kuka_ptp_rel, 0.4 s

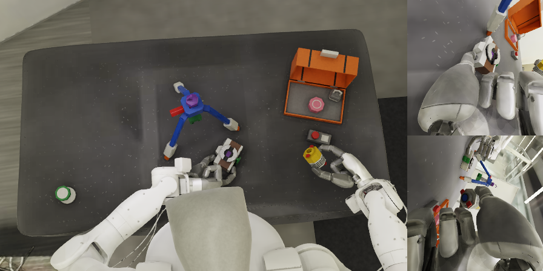R joints -47 -54 116 104 -67 14 16, 315 -340 107, 24 89 -38, -86 37 34, 44, tips -52 -71 198, -49 -124 197, -23 -77 97, -4 -81 91, 15 -88 82. L joints 25 -32 30 96 110 -37 3, 360 -60 27, 76 -56 -31, -59 -81 2, 59, tips -51 65 200, -50 137 199, -21 75 100, -1 76 94, 18 83 84. Camera 75 26 1538, 24 -2 -97, -10 -100 0

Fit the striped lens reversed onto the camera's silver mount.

R: PTP_REL {A1 -0.25, A2 3.81, A3 -0.46, A4 4.18, A5 8.03, A6 -0.64, A7 -6.70}
R: GRIP(31.2)
L: GRIP(43.1)
